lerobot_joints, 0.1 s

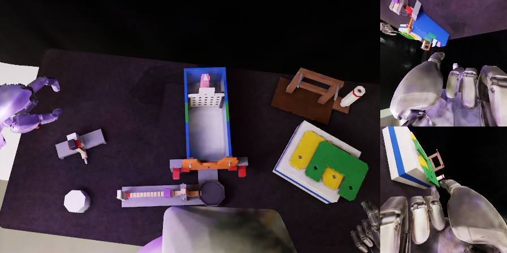R joints 96 -115 -54 110 6 0 23, 278 -420 103, 83 55 7, -26 28 92, 20, tips -54 -81 195, -48 -105 194, -28 -77 100, -9 -79 93, 10 -87 83. L joints 35 -99 42 99 -71 -7 20, 446 394 285, 33 -51 -79, 94 22 26, 42, tips -53 71 198, -51 121 199, -23 75 103, -3 77 97, 16 85 87. Camera 180 48 1045, 29 2 -96, 8 -100 0
{"right_j1.pos": 96.1, "right_j2.pos": -114.8, "right_j3.pos": -54.1, "right_j4.pos": 109.9, "right_j5.pos": 5.6, "right_j6.pos": -0.1, "right_j7.pos": 22.6, "right_grip.pos": 21, "right_thumb_x.pos": -53.7, "right_thumb_y.pos": -80.8, "right_thumb_z.pos": 194.6, "right_index_x.pos": -48.4, "right_index_y.pos": -104.8, "right_index_z.pos": 194.0, "right_middle_x.pos": -27.7, "right_middle_y.pos": -76.7, "right_middle_z.pos": 99.7, "right_ring_x.pos": -8.8, "right_ring_y.pos": -79.1, "right_ring_z.pos": 93.0, "right_little_x.pos": 9.5, "right_little_y.pos": -86.9, "right_little_z.pos": 82.8, "left_j1.pos": 35.2, "left_j2.pos": -98.9, "left_j3.pos": 41.7, "left_j4.pos": 98.9, "left_j5.pos": -70.8, "left_j6.pos": -7.1, "left_j7.pos": 20.3, "left_grip.pos": 44, "left_thumb_x.pos": -52.9, "left_thumb_y.pos": 70.7, "left_thumb_z.pos": 198.4, "left_index_x.pos": -51.1, "left_index_y.pos": 121.1, "left_index_z.pos": 198.5, "left_middle_x.pos": -22.7, "left_middle_y.pos": 75.4, "left_middle_z.pos": 102.8, "left_ring_x.pos": -3.0, "left_ring_y.pos": 77.3, "left_ring_z.pos": 97.0, "left_little_x.pos": 15.7, "left_little_y.pos": 84.7, "left_little_z.pos": 87.1}

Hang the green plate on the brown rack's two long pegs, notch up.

{"right_j1.pos": 98.2, "right_j2.pos": -115.7, "right_j3.pos": -58.7, "right_j4.pos": 119.2, "right_j5.pos": 20.6, "right_j6.pos": -10.8, "right_j7.pos": 26.2, "right_grip.pos": 23, "right_thumb_x.pos": -53.4, "right_thumb_y.pos": -81.3, "right_thumb_z.pos": 194.4, "right_index_x.pos": -48.3, "right_index_y.pos": -104.8, "right_index_z.pos": 194.0, "right_middle_x.pos": -27.7, "right_middle_y.pos": -76.7, "right_middle_z.pos": 99.7, "right_ring_x.pos": -8.8, "right_ring_y.pos": -79.1, "right_ring_z.pos": 93.0, "right_little_x.pos": 9.5, "right_little_y.pos": -86.9, "right_little_z.pos": 82.8, "left_j1.pos": 35.2, "left_j2.pos": -98.9, "left_j3.pos": 41.7, "left_j4.pos": 98.9, "left_j5.pos": -70.8, "left_j6.pos": -7.1, "left_j7.pos": 20.3, "left_grip.pos": 47, "left_thumb_x.pos": -52.4, "left_thumb_y.pos": 71.6, "left_thumb_z.pos": 198.2, "left_index_x.pos": -51.1, "left_index_y.pos": 121.1, "left_index_z.pos": 198.5, "left_middle_x.pos": -22.6, "left_middle_y.pos": 75.4, "left_middle_z.pos": 102.8, "left_ring_x.pos": -3.0, "left_ring_y.pos": 77.3, "left_ring_z.pos": 96.9, "left_little_x.pos": 15.7, "left_little_y.pos": 84.7, "left_little_z.pos": 87.1}
